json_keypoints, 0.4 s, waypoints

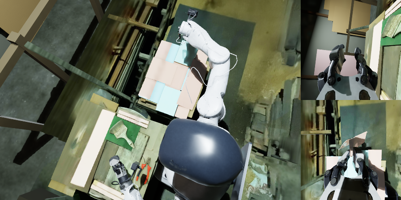R 239 -901 208, -1 -69 -72, -100 1 0, 8. L 387 161 240, 73 -69 0, -12 -13 -98, 29. Camera 214 18 1296, 9 -25 -96, -93 -36 0
{"right": {"points": [240.6, -817.5, 294.0, 253.7, -900.8, 207.4, 225.2, -900.5, 207.6]}, "left": {"points": [299.9, 243.6, 239.2, 384.0, 157.8, 215.6, 389.9, 164.3, 263.9]}}

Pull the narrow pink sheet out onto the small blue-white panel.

{"right": {"points": [244.8, -811.0, 241.1, 249.2, -893.9, 153.8, 229.2, -893.4, 154.6]}, "left": {"points": [300.0, 243.7, 239.0, 384.0, 157.8, 214.9, 390.0, 164.4, 264.2]}}
